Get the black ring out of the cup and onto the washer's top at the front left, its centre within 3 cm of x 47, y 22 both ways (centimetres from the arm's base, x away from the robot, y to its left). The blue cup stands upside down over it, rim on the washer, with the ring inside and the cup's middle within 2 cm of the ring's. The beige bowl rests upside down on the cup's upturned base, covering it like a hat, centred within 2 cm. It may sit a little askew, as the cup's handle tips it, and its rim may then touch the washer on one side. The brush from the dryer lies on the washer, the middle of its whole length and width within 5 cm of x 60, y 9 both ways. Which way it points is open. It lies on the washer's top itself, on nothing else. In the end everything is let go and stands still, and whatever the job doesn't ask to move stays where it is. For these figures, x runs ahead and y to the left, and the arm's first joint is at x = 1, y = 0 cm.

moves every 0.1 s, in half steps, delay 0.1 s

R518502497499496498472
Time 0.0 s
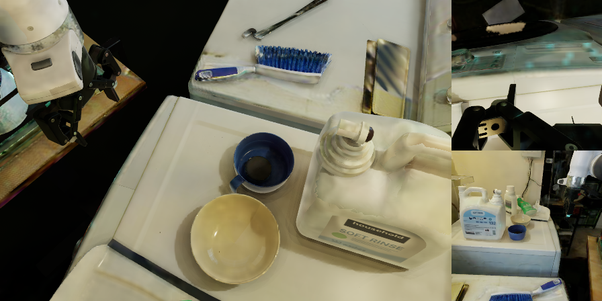C563 R448628330503600499545499589087e348521386

R534504494499490498472
R578508487498480494474
R616512482498470494484
R651516476498462492493
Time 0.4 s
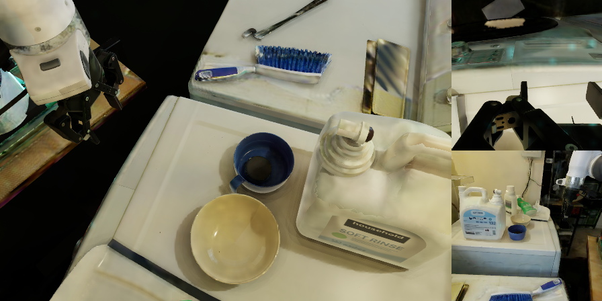C563 R454629330506600498538499592058e352520383

R671520472500458492500
R681524469500458494500
R685526468500458494500
R688526467500462494500
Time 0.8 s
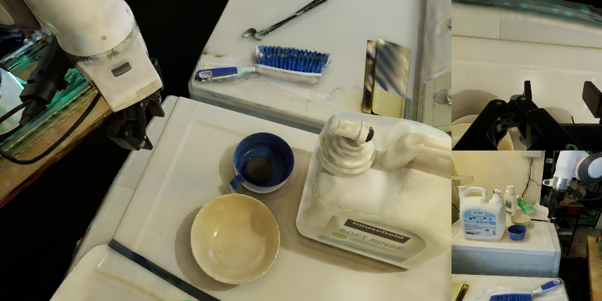C563 R476631327511599498519500598058e369519373

R688524467500464494500
R685522468500468494500
R679522470500470494500
R651518474501476496500
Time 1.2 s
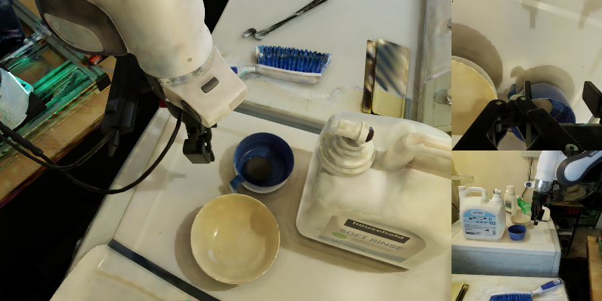C563 R499635323514599500503500600058e387523364

R621514479501480496500
R579506485499486498500
R547498490499492498500
R525492494
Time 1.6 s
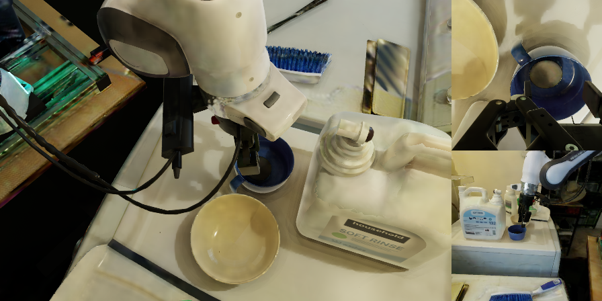C563 R512638321516599501497500600058e398527359

R516490497
R512490498
R510492499
R508494498
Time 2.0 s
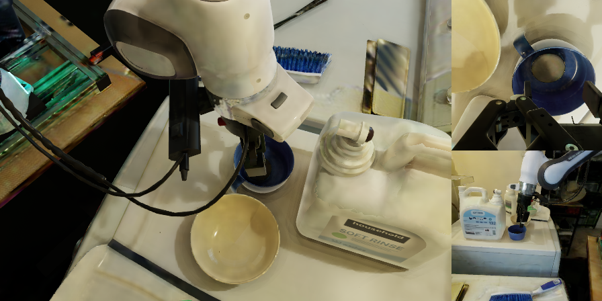C563 R514637320517599501496500600058e399528359

R504498499
hold
hold
hold
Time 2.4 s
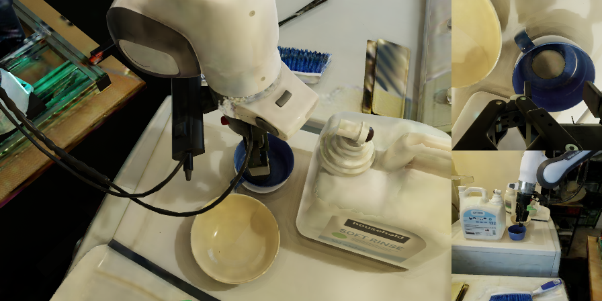C563 R514636320516599501495500600058e400528359

hold
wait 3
R502504499500490500500
R504510501500478500500
R509528502500462500500
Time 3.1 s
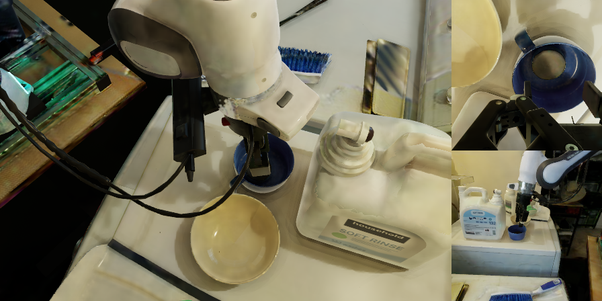C563 R514637320516599501490501600058e400529358

R513546502502452499500
R513560500502458499500
R515570500504470499500
R514564498505484496500
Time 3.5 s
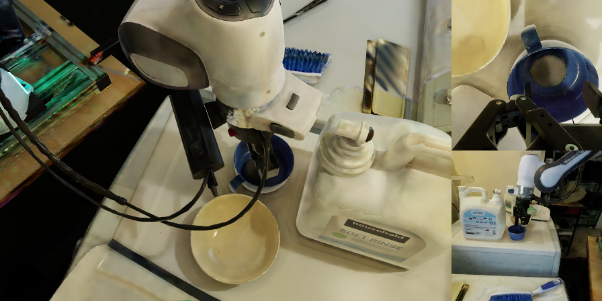C563 R514643321513599503471501596058e403530357

R516556499505492494500
R514542498504498493500
R514532498504500493500
R512522498504502493500
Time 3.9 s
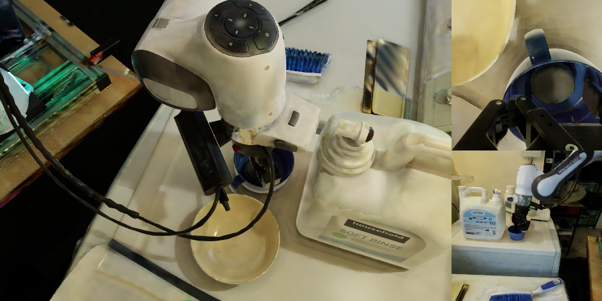C563 R515652321512599504465500594058e407533354

R510516499504502493500
R510508499504502493500
R508506500504502493500
R508506500505502494493
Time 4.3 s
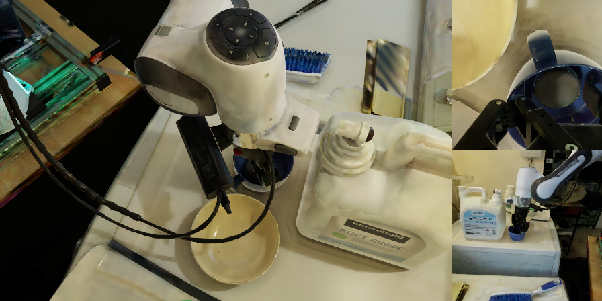C563 R515653321512599504464500593058e408534354

R506506500505504494493
R507506502505504494495
R507504502505504494500
R506502500503502495500
